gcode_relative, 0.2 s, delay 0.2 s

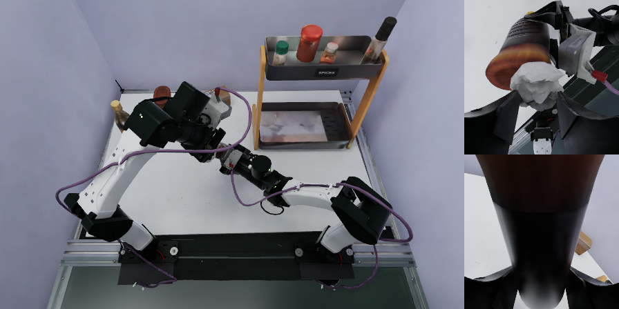R 304 40 178, 65 75 -9, 68 -53 50, 54. L 225 92 328, 40 -42 -81, -72 -70 1, 49. Camera -161 19 949, 51 0 -86, 0 -100 0

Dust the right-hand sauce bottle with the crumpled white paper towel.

T1 G91 G1 X0.3 Y0.2 Z0.2 A0.0 B0.0 C0.0 S14.0
T2 G91 G1 X11.4 Y12.2 Z0.0 A0.4 B-0.1 C3.1 S5.5
